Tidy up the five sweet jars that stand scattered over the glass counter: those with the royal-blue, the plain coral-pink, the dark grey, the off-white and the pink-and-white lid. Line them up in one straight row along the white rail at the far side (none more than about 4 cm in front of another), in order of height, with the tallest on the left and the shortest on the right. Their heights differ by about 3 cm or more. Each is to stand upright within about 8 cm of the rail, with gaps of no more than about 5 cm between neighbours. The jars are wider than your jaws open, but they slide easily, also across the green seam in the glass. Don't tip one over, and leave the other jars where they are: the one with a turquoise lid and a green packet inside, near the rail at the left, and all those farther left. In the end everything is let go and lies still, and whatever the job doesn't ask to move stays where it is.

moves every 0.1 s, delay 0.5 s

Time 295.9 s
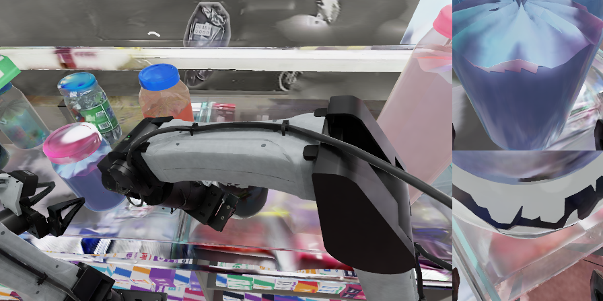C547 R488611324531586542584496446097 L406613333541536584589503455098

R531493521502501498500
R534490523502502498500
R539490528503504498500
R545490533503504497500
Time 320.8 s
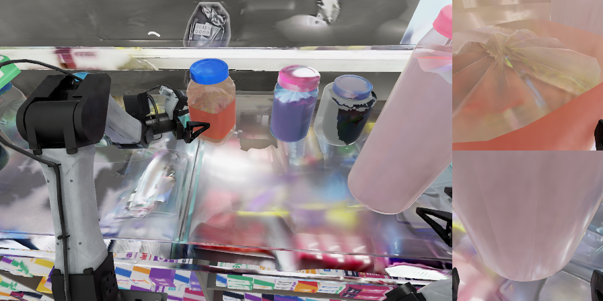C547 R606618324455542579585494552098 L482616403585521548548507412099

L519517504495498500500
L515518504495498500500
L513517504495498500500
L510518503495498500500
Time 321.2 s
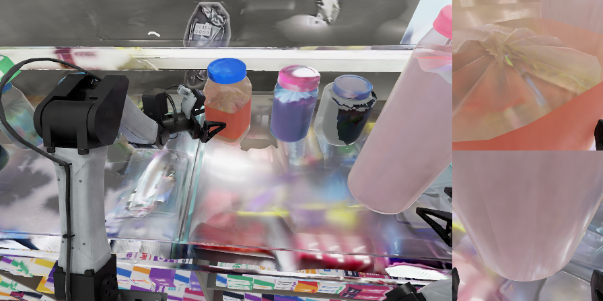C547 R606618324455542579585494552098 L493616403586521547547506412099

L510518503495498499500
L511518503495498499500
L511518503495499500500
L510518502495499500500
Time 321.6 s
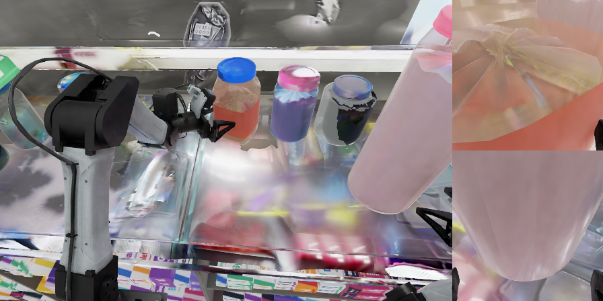C547 R606618324455542579585494552098 L499616404585521548547507412099

L507517502495499500500
L505518501495499500500
L504518501495499500500
L504518501495499500500
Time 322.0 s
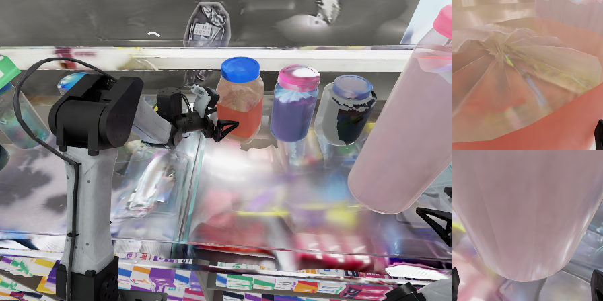C547 R606618324455542579585494552098 L502616404585521548548506412099

L503518501495499500500
L503518501495499500500
L502516501496499500500
L501512500497499500500
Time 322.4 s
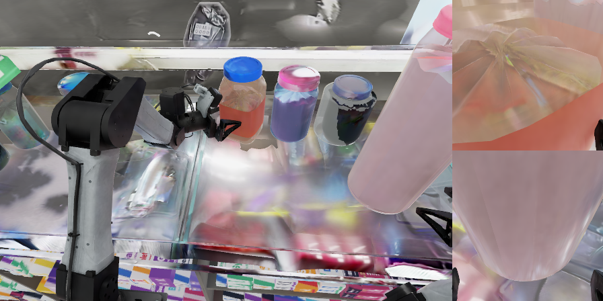C547 R606618324455542579585494552098 L503616404585521548548506413099

L500504500
hold
L499498501
hold
L499498501
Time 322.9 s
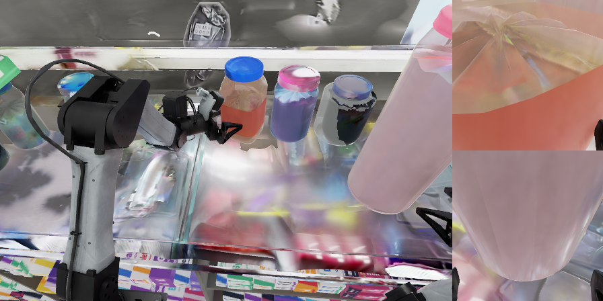C547 R606618324455542579585494552098 L504620404585523548549503413099

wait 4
R498500503 L493497498
R495501507 L486496495
R491502511499500501500 L474493487
R489502514499500503500 L464491480
R489501513499501505500 L462485479500500500500
R490502513499500506500 L465476476502499500500
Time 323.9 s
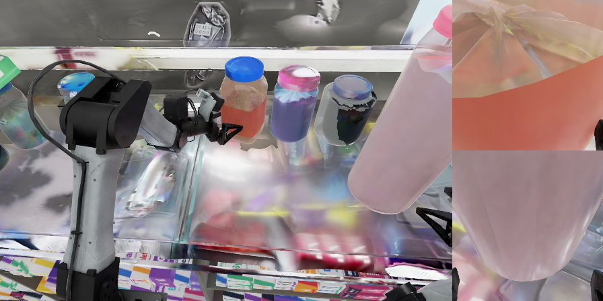C547 R606618324455542579585494552098 L504621404585523548549502413099

R492502514500498506500 L468475471501499501500
R493503515500496505500 L469477468500498502500
R495504517501493505500 L467478467500497502500
R496505520501490505500 L467480466500497502500
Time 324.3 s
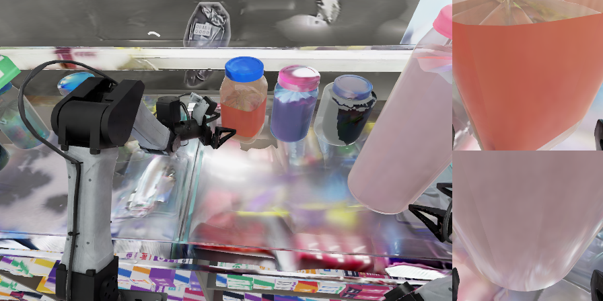C547 R604620328455544578584490554098 L497622402584525549550499414099

R494506521502488504500 L468481466500496502500
R490506521503487502500 L469483465500496502500
R488506521503487501500 L469483464500496502500
R486507521503487500500 L469484465500496502500
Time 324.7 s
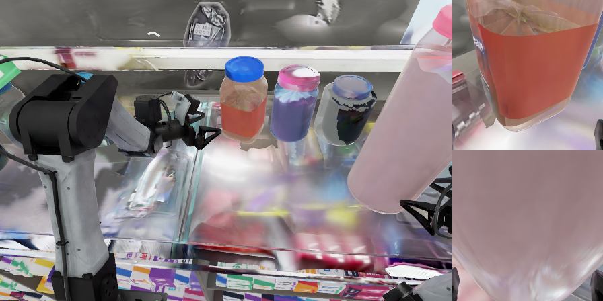C547 R601621331451544576582493557098 L486616395582526552554498416099

R482507521502487500500 L470485464500496502500
R479507520501487501500 L471486463500496502500
R477507519500488502500 L472487463501496502500
R472507519500488502500 L473487462501495502500
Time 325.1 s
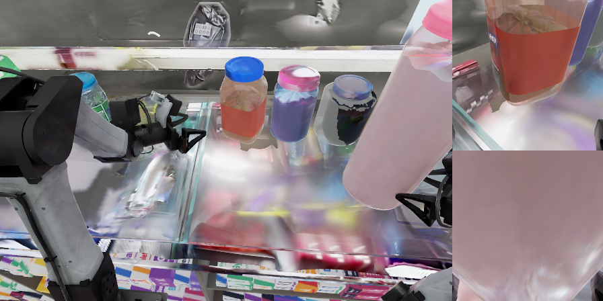C547 R600621337442541570576496565098 L475610386577528557560497420099

R468507518500488502500 L474489461501495501500
R466506518500488502500 L476490463501495501500
R463506517499489503500 L481493468501497501500
R459505517499490503500 L486495472502498501500
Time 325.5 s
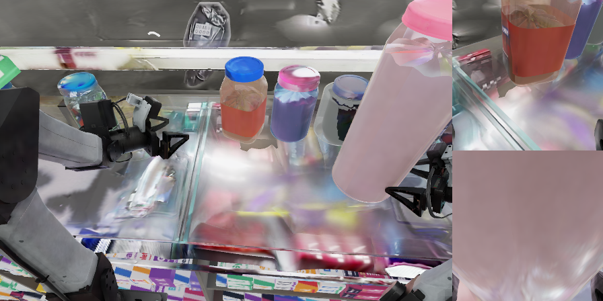C547 R595622343434541563566494574098 L464606377572531562566495425099

R465505513498492504500 L492498477
R460503508496493505500 L498502483
R457502507496493505500 L501504487
R461500504495495505500 L502506489
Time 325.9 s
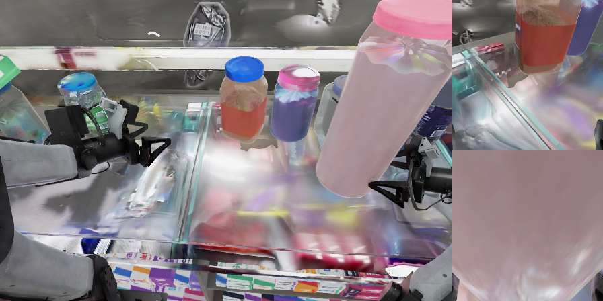C547 R586623347426541554556492582098 L454601367566533568573494432099

R457499502495495505500 L502505490
R455497501495495505500 L502505490
R460496500494496505500 L502506490
R457495499494496506500 L502504492
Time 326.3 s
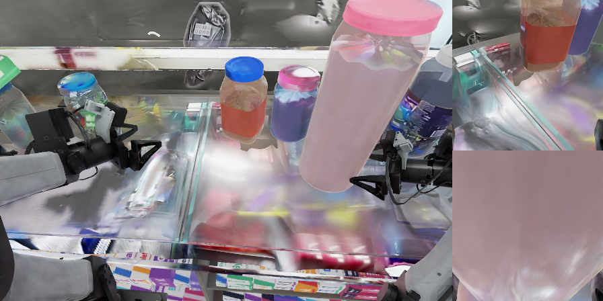C547 R576624353422540548548489587098 L451598363564532570575496434099

R455495499494496505500 L502501495
R460495498494497505500 L501500498
R457494497493497506500
R455494496494497506500
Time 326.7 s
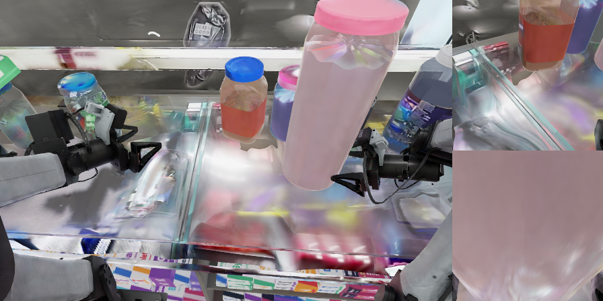C547 R564624355419541543542488590098 L451599362564532569574496433099

R461494496493498505500
R458494494492498505500
R456494494493498505500
R462495493493498504500
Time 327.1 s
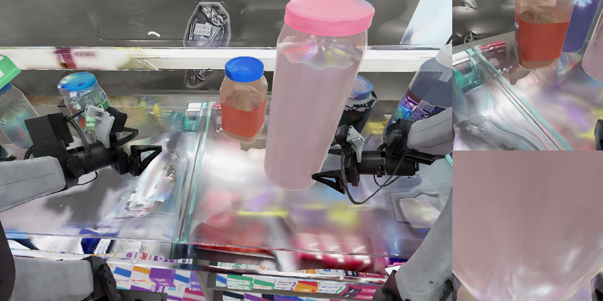C547 R552624356417541539537488592098 L451599360565532569573497432099

R459495492492498505500
R457495493493499504500
R462496492493499504500
R459496493493499503500
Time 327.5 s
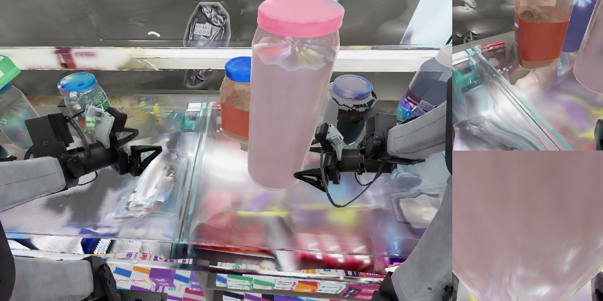C547 R540622356416541537535488593098 L451600360565532569573496432099

R458497495493499503500
R465498496494500503500
R463499498494500503500
R461500501495501502500
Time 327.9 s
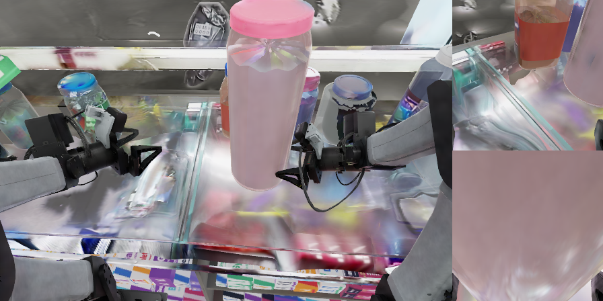C547 R528621356416540536534489593098 L451600360565532569573496432099

R468502502495501501500
R465503505495501502500
R462503511495502502500
R465504512496502501500
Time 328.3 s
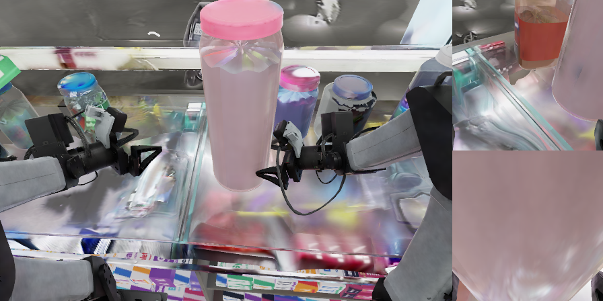C547 R516620356415539534533490594098 L451600360565532569573496432099

R463503515496503501500
R462504519497505501500
R466503520498505501500
R465503523498506501500
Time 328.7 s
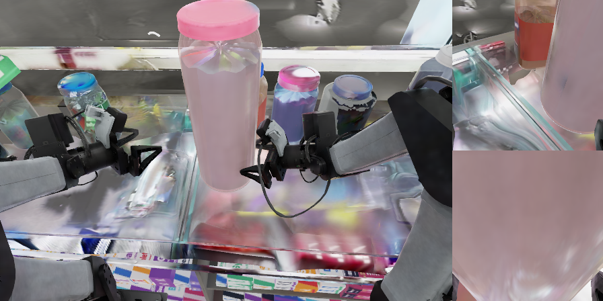C547 R506618356415539535534491594098 L451600360565532569573496432099

R464503526498507501500
R469503525499507500500
R467503527499508500500
R467504530500508500500
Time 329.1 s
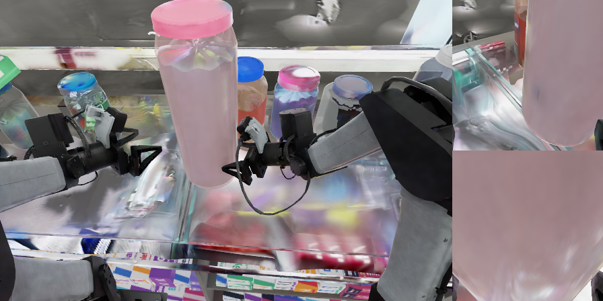C547 R495619359414538535535493593098 L451600360565532569573496432099

R470504528500508501500
R469505530500509501500
R469505532500509501500
R472505531500509500500
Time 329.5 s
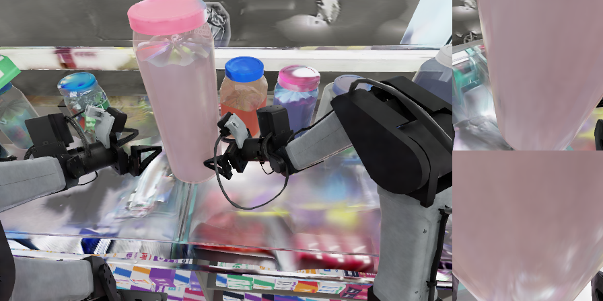C547 R484618364415538536537495593098 L451600360565532569573496432099

R472505533500509500500
R472506535500509501500
R475506534500509501500
R476507535500509501500
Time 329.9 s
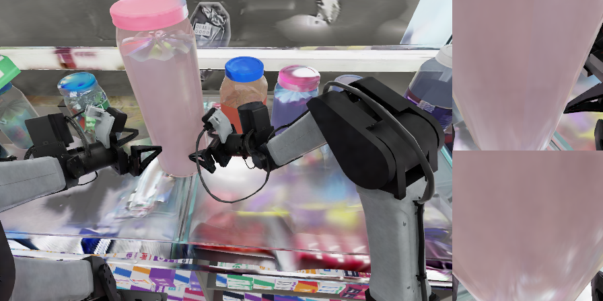C547 R473618370415536539540495592098 L451600360565532569573496432099

R475507538500510501500
R479507536501510501500
R479507537501510501500
R480509537500509500500
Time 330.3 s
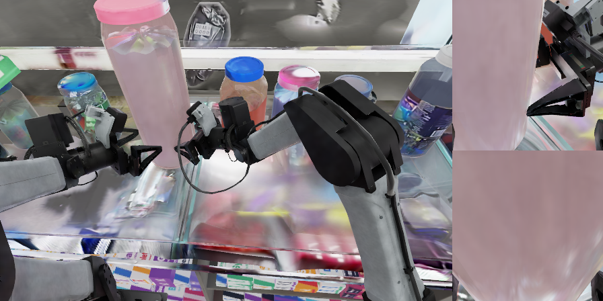C547 R463618377416534542543495590098 L451600360565532569573496432099

R481508537501510501500
R485508533501510501500
R489509529501509501500
R492509527500509500500
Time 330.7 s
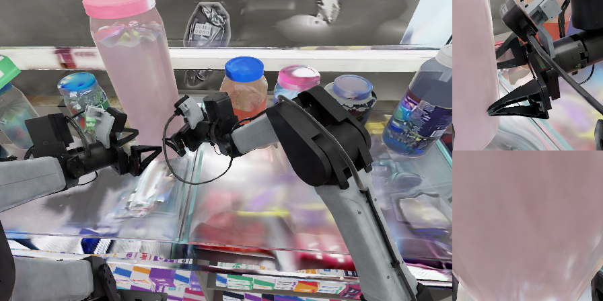C547 R454618385417532545546495589098 L451600360565532569573496432099

R494509524500508500500
R496509522500508500500
R498509520501508500500
R498509519501508500500
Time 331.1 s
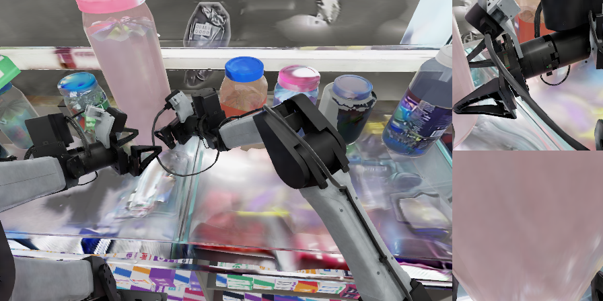C547 R447618393417530548548495587098 L451600360565532569573496432099

R499510519500507500500
R498510519500507500500
R500510517500507500500
R502510515500507500500
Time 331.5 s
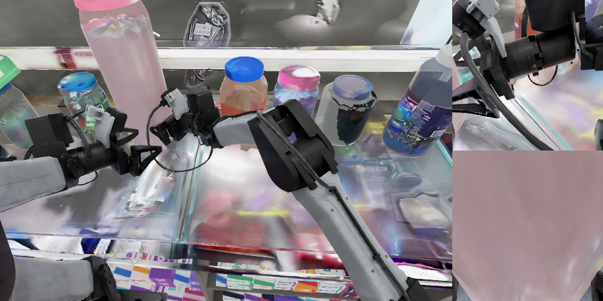C547 R443618397418529549550495586098 L451600360565532569573496432099

R503510513500507499500
R504510513500507499500
R504510512500507499500
R504510512500506499500
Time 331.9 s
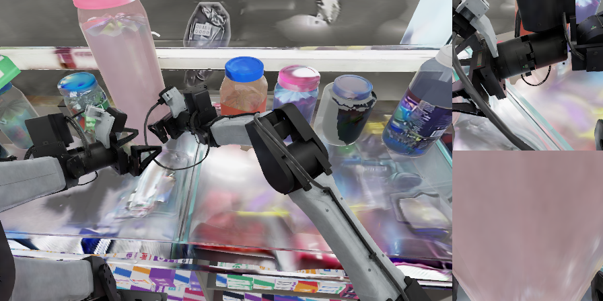C547 R441618399418528550551495586098 L451600360565532569573496432099

R505510511500506499500
R505510511500506499500
R505509508499505499500
R505509507499504499500
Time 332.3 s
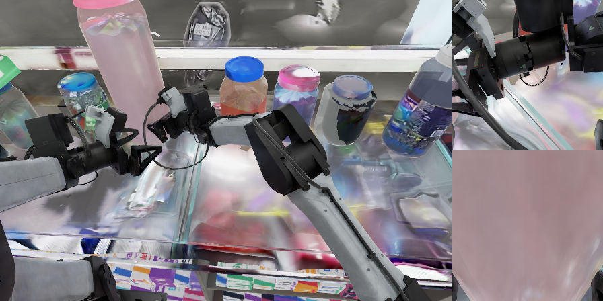C547 R441618400419528551551494586098 L451600360565532569573496432099

R505508506499503499500
R505508505499503499500
R505506505
R505505504
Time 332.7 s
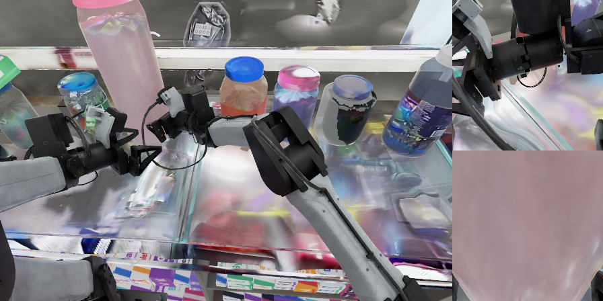C547 R440618401419528552553494585098 L451600360565532569573496432099

R504504504
R504504503
R504503503
R504502502
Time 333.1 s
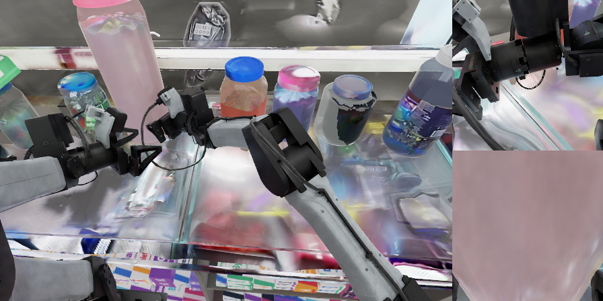C547 R440619401420528553554495584098 L451600360565532569573496432099

R503502502
R507501498
R512500495
R523498485
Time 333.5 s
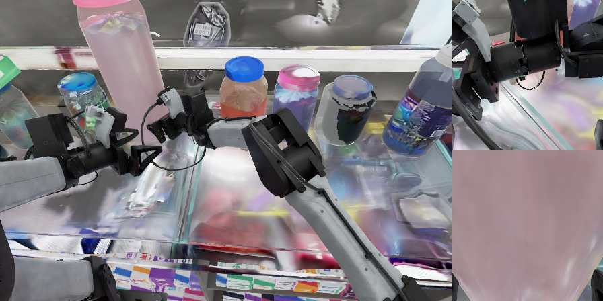C547 R440619402421528554555495583098 L451600360565532569573496432099

R528483476501499500500
R514461477504496503500
R507437476507497505500
R508432471507499505500
R513438466505500504500
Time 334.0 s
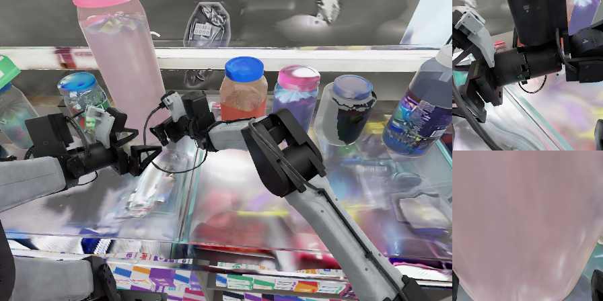C547 R444626402424532556558495581098 L451600360565532569573496432099

R520437461505503503500
R526436456504506503500
R526437459504507504500
R522439464504507505500
